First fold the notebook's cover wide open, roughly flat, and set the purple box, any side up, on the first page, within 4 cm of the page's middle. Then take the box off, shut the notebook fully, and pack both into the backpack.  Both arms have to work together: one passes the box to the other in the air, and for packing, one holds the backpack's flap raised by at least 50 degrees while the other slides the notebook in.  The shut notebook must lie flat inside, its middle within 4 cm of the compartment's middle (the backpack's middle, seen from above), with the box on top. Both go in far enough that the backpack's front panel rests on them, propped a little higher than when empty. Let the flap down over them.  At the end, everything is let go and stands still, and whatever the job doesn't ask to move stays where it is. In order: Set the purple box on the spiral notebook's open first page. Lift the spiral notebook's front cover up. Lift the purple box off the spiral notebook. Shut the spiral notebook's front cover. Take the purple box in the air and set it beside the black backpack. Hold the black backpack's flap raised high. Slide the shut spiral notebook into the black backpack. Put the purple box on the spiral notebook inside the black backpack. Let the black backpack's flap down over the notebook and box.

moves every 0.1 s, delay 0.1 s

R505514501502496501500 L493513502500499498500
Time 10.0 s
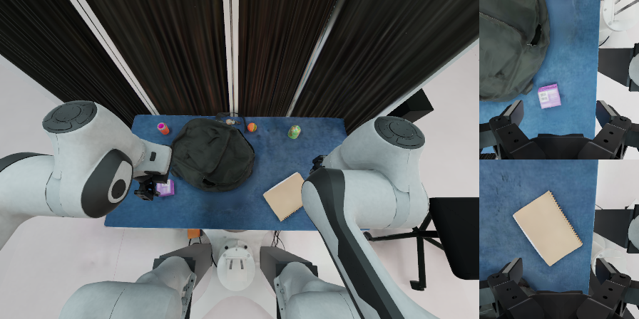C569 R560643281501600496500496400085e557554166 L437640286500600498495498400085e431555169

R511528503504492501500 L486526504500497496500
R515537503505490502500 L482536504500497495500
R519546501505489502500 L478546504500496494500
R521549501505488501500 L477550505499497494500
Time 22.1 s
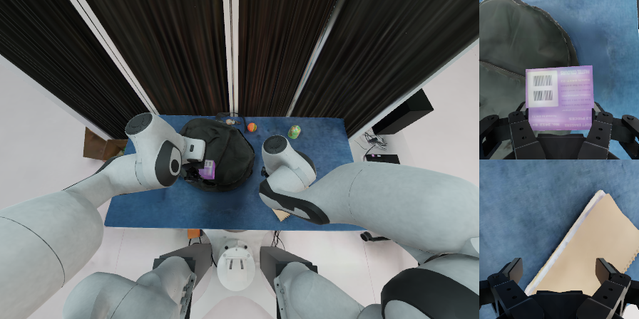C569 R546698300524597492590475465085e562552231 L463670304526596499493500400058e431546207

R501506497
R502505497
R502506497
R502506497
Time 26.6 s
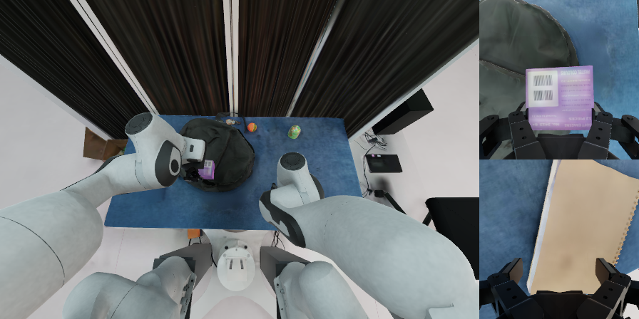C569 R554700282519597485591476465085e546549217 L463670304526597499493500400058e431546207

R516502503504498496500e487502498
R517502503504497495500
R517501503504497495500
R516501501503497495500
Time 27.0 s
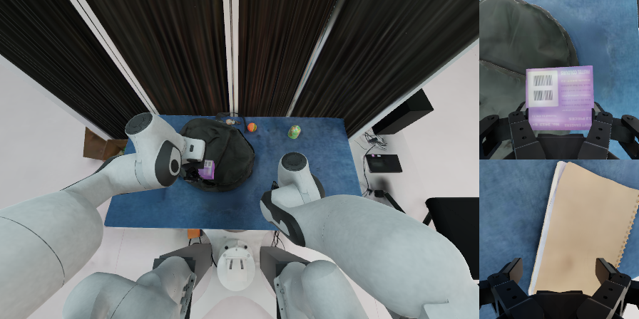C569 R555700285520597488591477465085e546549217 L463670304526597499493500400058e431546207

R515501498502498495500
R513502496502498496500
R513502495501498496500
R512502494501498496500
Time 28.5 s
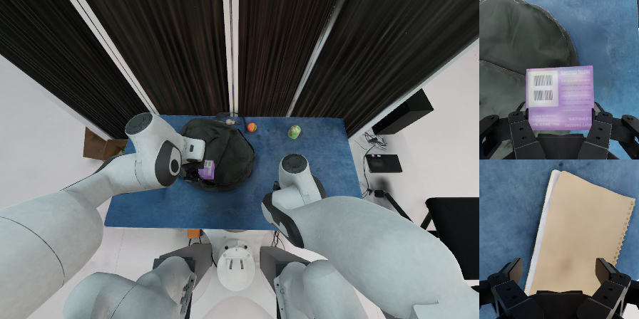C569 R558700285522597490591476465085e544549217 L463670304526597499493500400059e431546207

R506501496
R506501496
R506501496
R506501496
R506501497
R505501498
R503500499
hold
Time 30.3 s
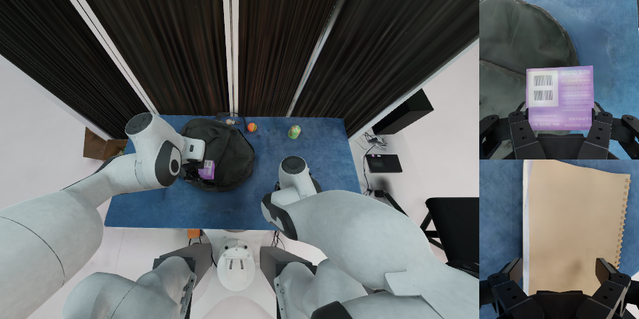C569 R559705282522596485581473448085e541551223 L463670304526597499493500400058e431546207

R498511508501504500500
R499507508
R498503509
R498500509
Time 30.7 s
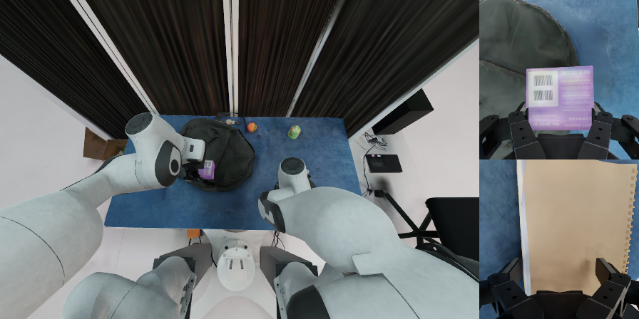C569 R559709281523596484579473445085e537553226 L463670304526597499493500400058e431546207

R498498509501502502500
R500497507501502503500
R503496505501502503500
R505495503501502503500
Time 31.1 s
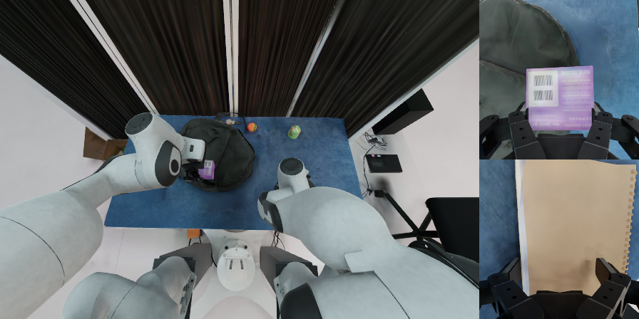C569 R560709282524596484578472445085e536554226 L463670304526597499493500400058e431546207

R507494500501502503500
R506494498500501503500
R503494496500500503500
R501494496501500504500
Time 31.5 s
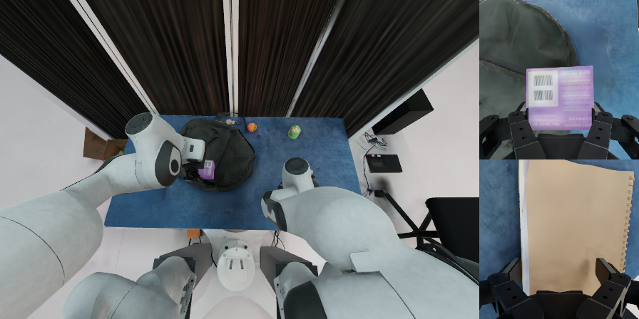C569 R564708281524596484577471443085e536554226 L463670304526597499493500400058e431546207

R499493495501500504500
R497493495501501505500
R495493494501502505500
R493493494500502505500
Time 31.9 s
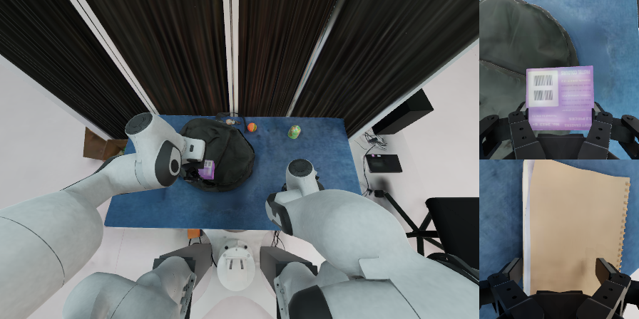C569 R568707280526595485578470445085e537553224 L463670304526597499493500400058e431546207

R492493494500503505500
R490492495498503503500e529491490
R489491495496503502500e524492490
R489489495494503499500
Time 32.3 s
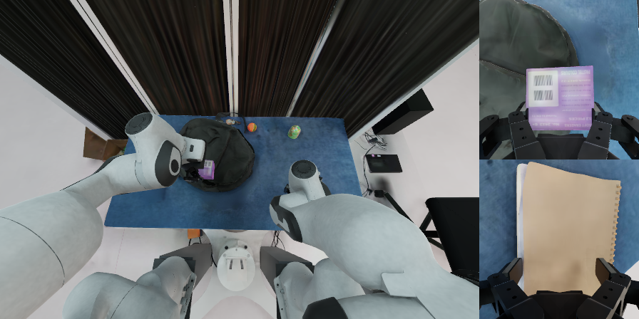C569 R570704278527595485578469445085e540551221 L463670304526597499493500400058e431546207

R489486497493503497500
R491484499492503495500
R494482501492503492500
R498480502492502490500
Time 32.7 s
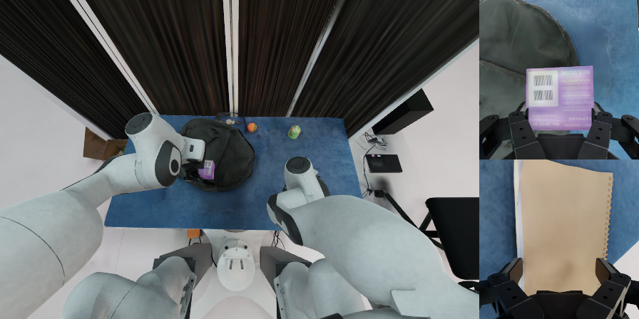C569 R568701276530593478576463447085e540550219 L463670304526597499493500400058e431546207

R502478502491502487500
R505478501492501487500
R506478500492501487500
R509479497494501488500
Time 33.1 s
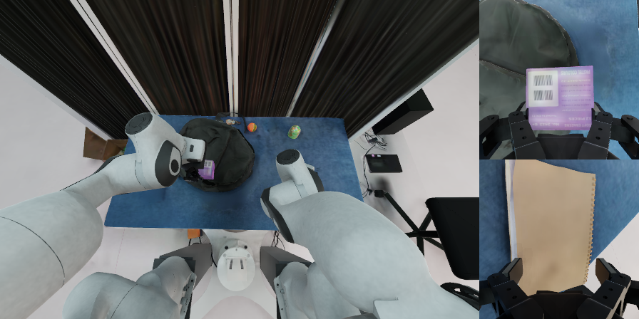C569 R569696276539587470571451450085e536551217 L463670304526597499493500400058e431546207

R510479495494501490500
R511480493495501492500
R512480493496501493500
R508484495498501495500
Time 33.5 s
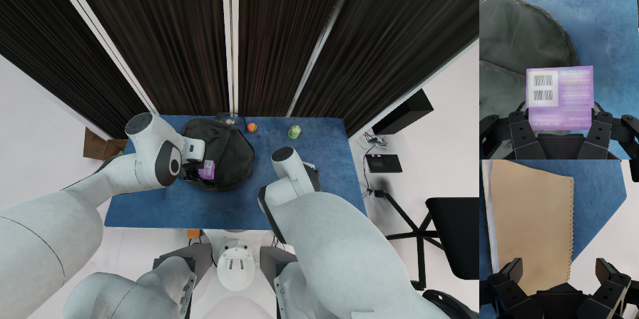C569 R572691274547581465566441453085e532552215 L463670304526597499493500400058e431546207

R503489498498501497500
R500494498
R499496498
R498497499
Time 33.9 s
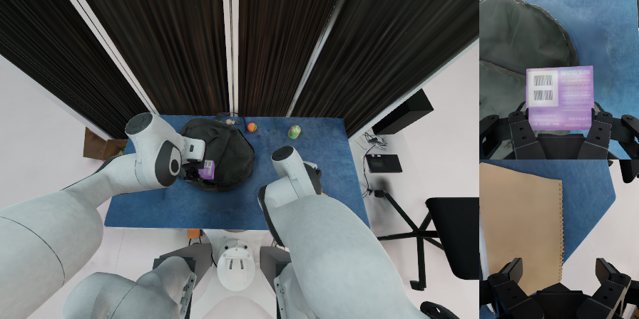C569 R574689273550579465564439453085e530552213 L463670304526597499493500400058e431546207

R498497499
R498497499
R498497499
R498497499
R498497499
R498497500
R498498501
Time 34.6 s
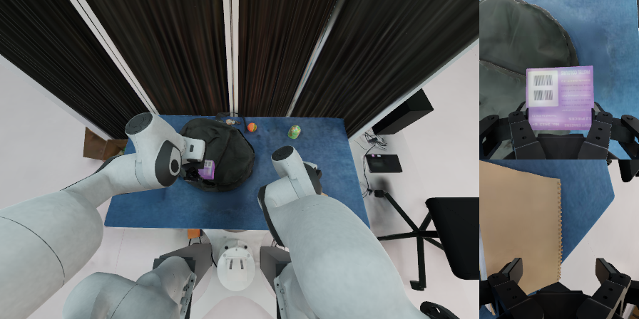C569 R574688272550579464563438453085e530552213 L463670304526597499493500400058e431546207

R498498501
R498499501
R498499501
R498499501
R498499501
R498499501
R498500501
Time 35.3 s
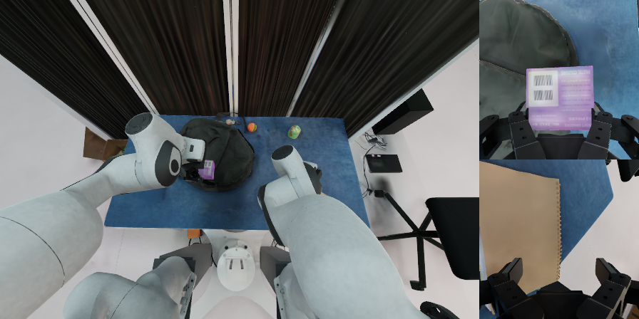C569 R574688273550579463563438453085e530552213 L463670304526597499493500400058e431546207

R498500500
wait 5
R497510505505500507500
R496519510509501513500
R494527513512501518500
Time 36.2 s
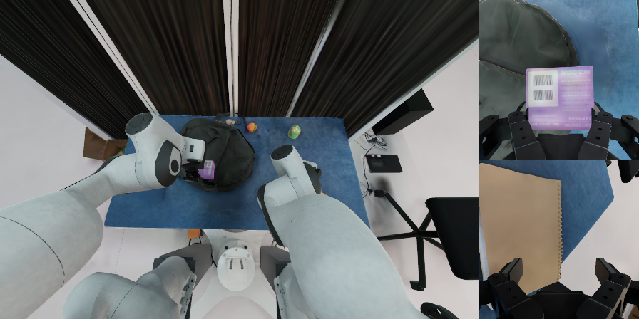C569 R574688274549580465564440453085e531552213 L463670304526597499493500400058e431546207

R492530509512502520500
R489530505510503519500
R489524501507503516500
R490521502506503514500
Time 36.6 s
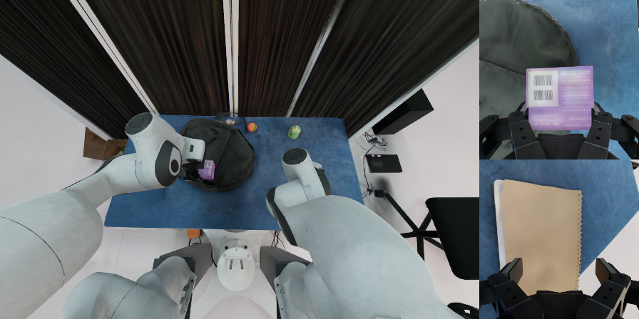C569 R574695278538589476572455447085e537551215 L463670304526597499493500400058e431546207

R491518503505503513500
R493516504505503512500
R493516504505503511500
R493516504506502511500
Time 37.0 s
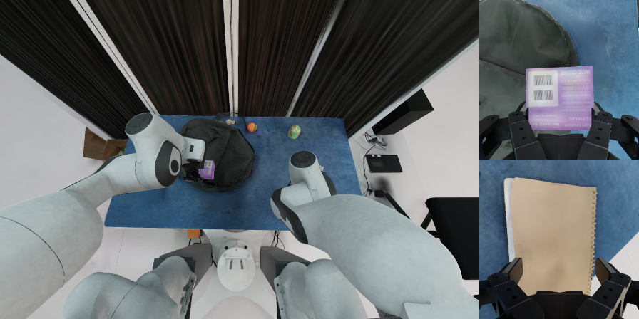C569 R573697279531593479575463445085e542550217 L463670304526597499493500400058e431546207

R493516504506502511500
R493514503505501509500
R494511501503501508500
R493508501502502506500
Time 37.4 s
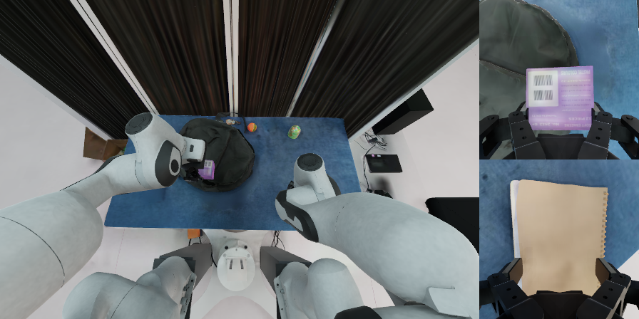C569 R573701280525595483577470444085e547549219 L463670304526597499493500400058e431546207

R493506501502502505500
R494505502502502504500
R495504502503502503500
R495503502503503503500
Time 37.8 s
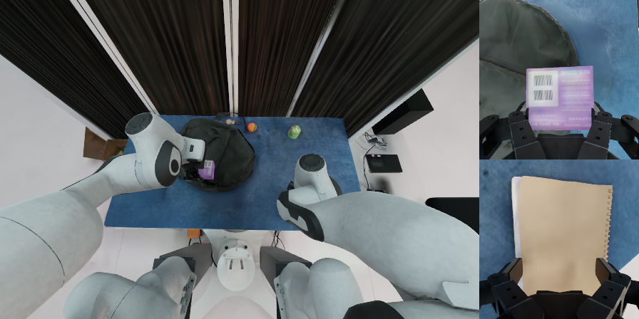C569 R572701280523596482578471444085e549549220 L463670304526597499493500400058e431546207

R495503502503503503500
R495503501502503503500
R495503501502503503500
R495503501502503503500
R495503501502503503500
R495503501502503503500
R495503501502503503500
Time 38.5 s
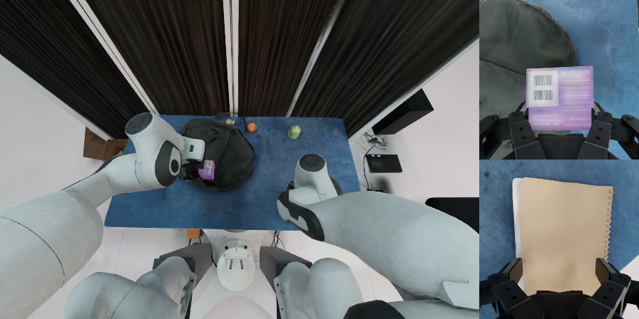C569 R572701280523596483578471444085e550549220 L463670304526597499493500400058e431546207

R495503501502502503500
R496503500501502503500
R499503499
R500502498
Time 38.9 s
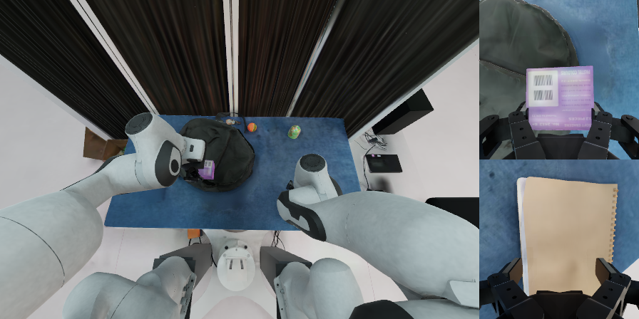C569 R571702281521596484577473442085e551549220 L463670304526597499493500400058e431546207

R501502499e502500500
hold
hold
hold
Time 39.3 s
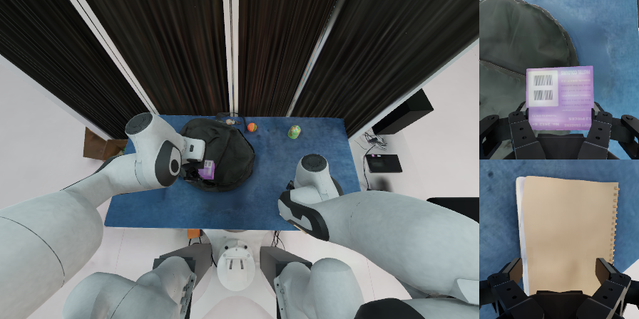C569 R571702281520597484577474442085e552549221 L463670304526597499493500400058e431546207

hold
hold
hold
hold
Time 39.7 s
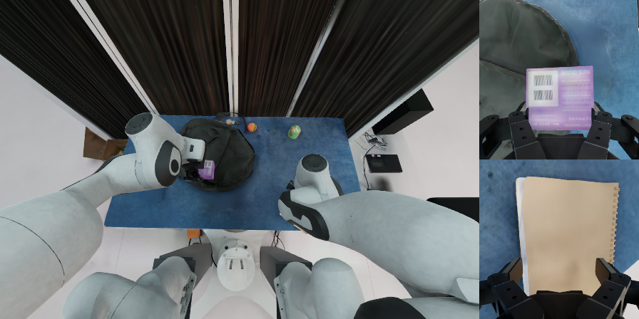C569 R571702281520597484577474441085e552549221 L463670304526597499493500400058e431546207

hold
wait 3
R500503500
R500506499
R500506499
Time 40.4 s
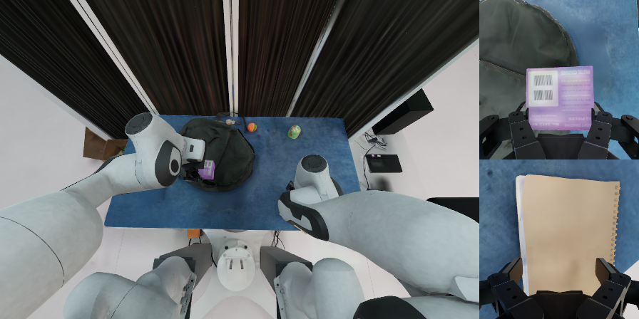C569 R571703281520597484577474442085e552549221 L463670304526597499493500400058e431546207

R502507499
R503508499
R504508499
R507508499500500496500
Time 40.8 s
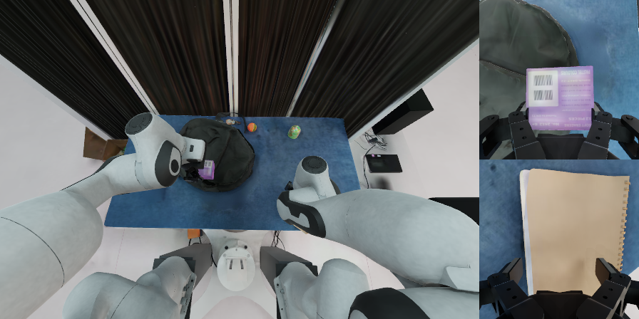C569 R569705281517597484577477441085e552550223 L463670304526597499493500400058e431546207

R508508499500500495500
R508508499499500495500
R508508499499500496500
R508507500499499496500
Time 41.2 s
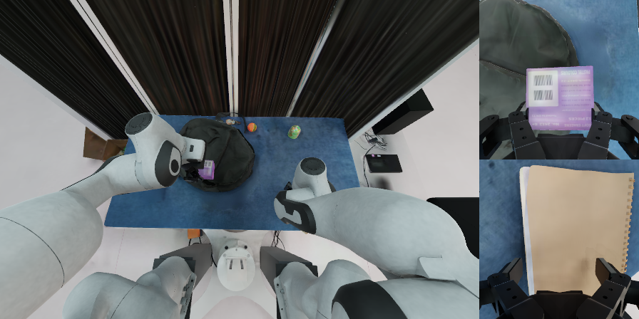C569 R569706280517597485577477440085e548551225 L463670304526597499493500400058e431546207

R509507500499499497500
R508507501499499497500
R507507501499500497500
R507507501499500497500
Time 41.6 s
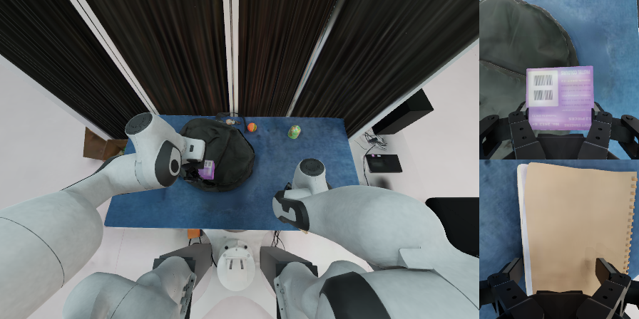C569 R569708280517597484577477441085e546552227 L463670304526597499493500400058e431546207

R507507501499499497500
R507507502500499497500
R507506502500499497500
R507504502499500497500
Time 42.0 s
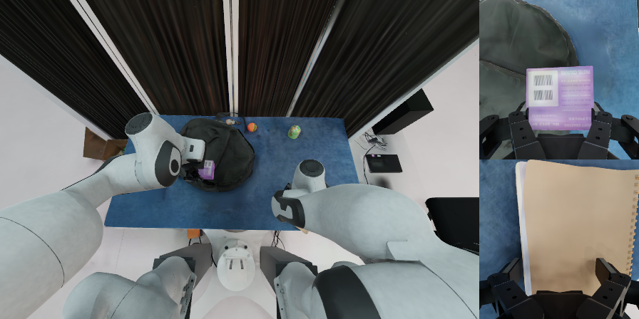C569 R569709280517597485577477441085e544553228 L463670304526597499493500400058e431546207

R506503501499500497500
R506503501499500497500
R505502502499499497500
R505502502499499497500
R505502502499499497500
R505502502499499497500
R505502502499499497500
R505502502
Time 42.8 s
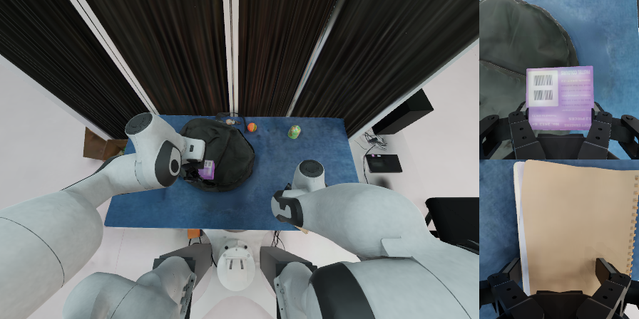C569 R570710280518597484577476441085e543553229 L463670304526597499493500400058e431546207

R503502503
R502501502
R501500502
R502500501
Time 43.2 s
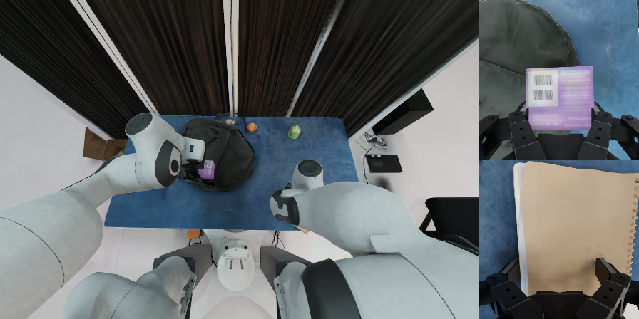C569 R570710280520597484577475441085e541554230 L463670304526597499493500400058e431546207

R502500501
R502500501
R499497504
R496495506
R495492506
R495490506
R495489504
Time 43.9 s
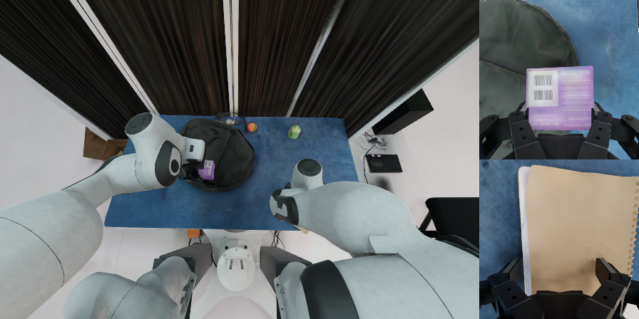C569 R570710281520597485577475442085e541554230 L463670304526597499493500400058e431546207

R496490501
R497492498
R497493496
R499495494
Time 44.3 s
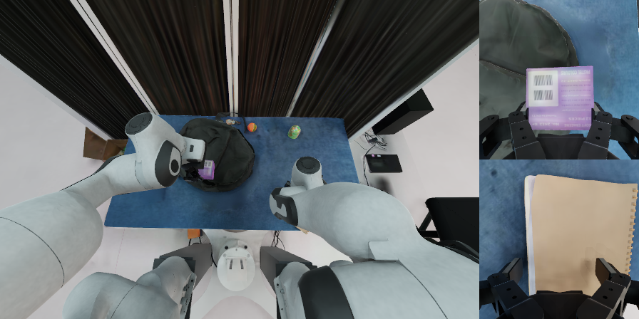C569 R570708283521597485577474442085e540553228 L463670304526597499493500400058e431546207

R499495493
R500496491
R500496489
R500497487499502502500
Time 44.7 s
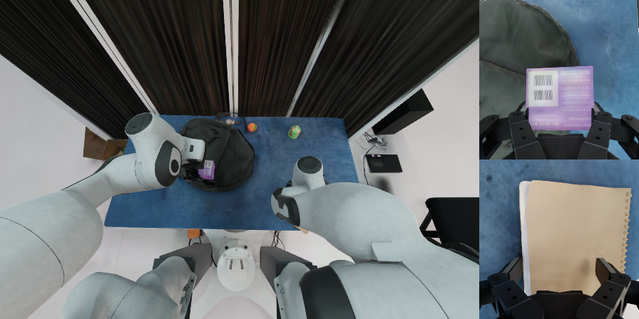C569 R572707283522596485577473442085e540553228 L463670304526597499493500400058e431546207

R499498485499502502500
R497498486499502503500
R494499488499502503500
R492499490499501504500
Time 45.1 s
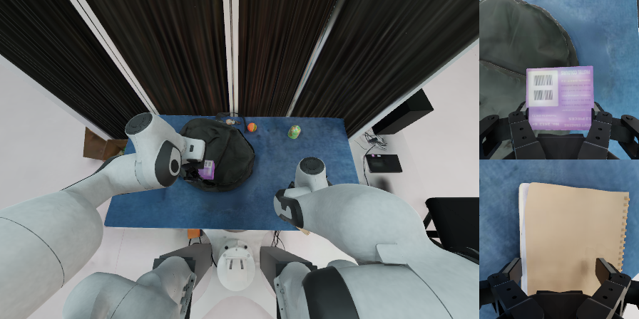C569 R575707282524596485576472442085e541553227 L463670304526597499493500400058e431546207

R491499491499501504500
R491499491499501503500
R491499491499501503500
R491499491499501503500
R491499491499501503500
R491499491499501504500
R491499492499501504500
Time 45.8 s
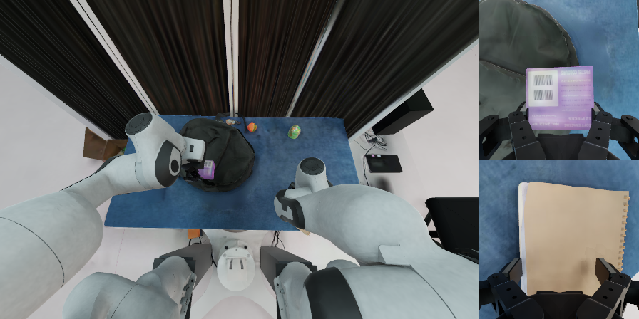C569 R575707281524596485576472442085e542553227 L463670304526597499493500400058e431546207

R492499494500501504500
R494499497
R495499499
R495499500
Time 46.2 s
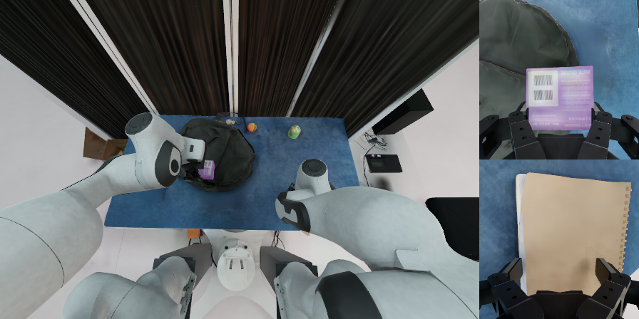C569 R573707279521596484576474441085e544552226 L463670304526597499493500400058e431546207

R496499500
R496499500
R496499500
R496499500
R496499500
R496499500
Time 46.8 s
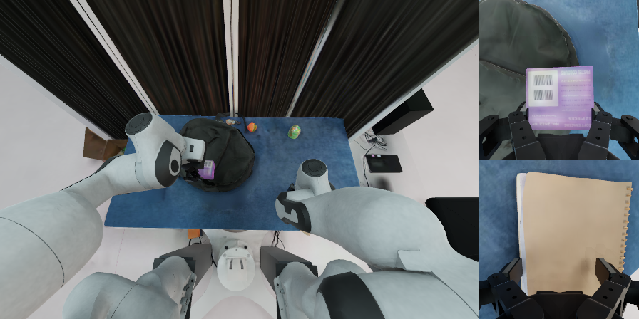C569 R573707279521597484576474441085e545552226 L463670304526597499493500400058e431546207

R497499499
hold
hold
hold
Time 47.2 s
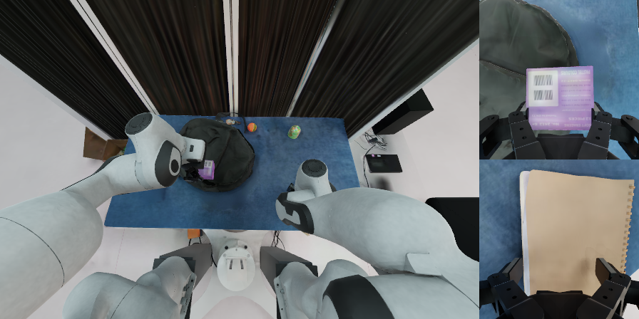C569 R572707279520597485577475441085e546551225 L463670304526597499493500400058e431546207

hold
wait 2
R503499499
R505498498
R506498497
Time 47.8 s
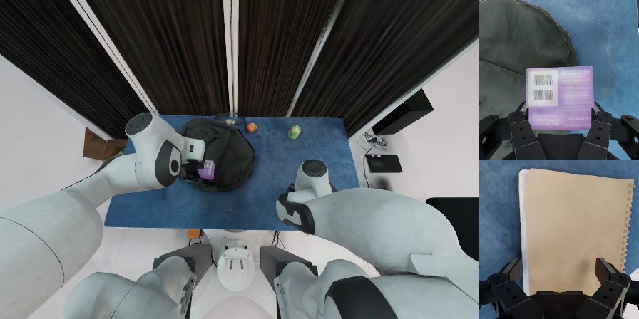C569 R573707279520597484577475441085e547551225 L463670304526597499493500400058e431546207

R505497495
R504497495
R504497494
R503498494
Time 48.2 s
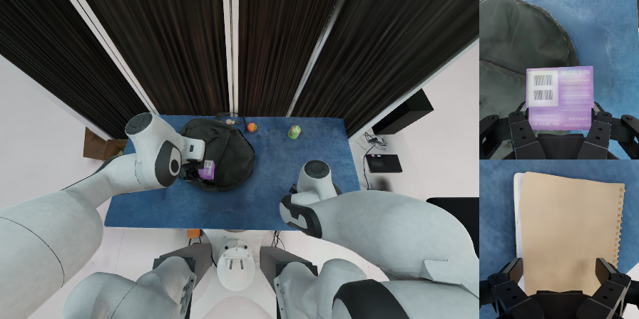C569 R575705278521597484576474441085e549550223 L463670304526597499493500400058e431546207

R504498494
R502499496
R501499498
hold
